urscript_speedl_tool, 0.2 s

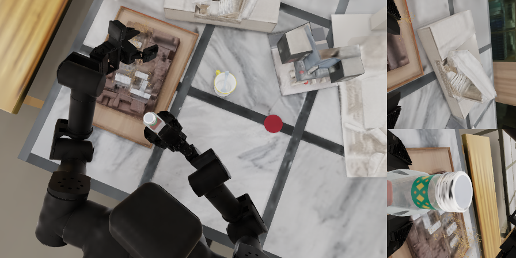R -164 903 135, -67 50 55, 64 0 77, 57. L -173 852 454, 54 54 64, 78 -3 -63, 82. Camera 1115, 0 99 11, 100 0 0

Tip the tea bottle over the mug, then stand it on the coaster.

speedl(in_tool([-0.011, 0.216, -0.006, -0.54, 0.10, 0.81]), a=5) # right
rq_move(204) # right
speedl(in_tool([0.000, 0.000, 0.000, 0.00, 0.00, 0.00]), a=5) # left
rq_move(0) # left
